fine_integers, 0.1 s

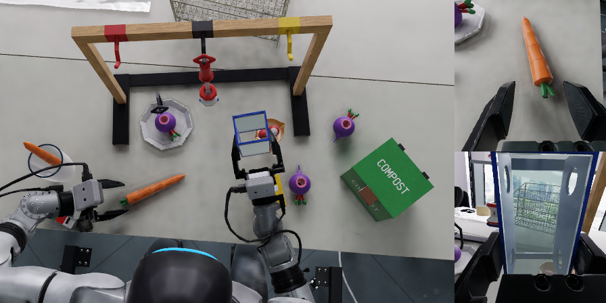R 319 -70 136, 94 26 20, 24 -96 11, 60. L 189 195 21, 26 -80 -54, -95 -32 1, 50. Camera 86 -43 927, 24 2 -97, 10 -100 0
31915,-7017,13577,-18765,-3610,-23404,5993,18906,19536,2099,19148,-13649,10301,5040

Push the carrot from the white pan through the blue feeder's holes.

31919,-7027,13587,-18790,-3608,-23400,1891,19100,18458,1533,19108,-13681,10299,5128
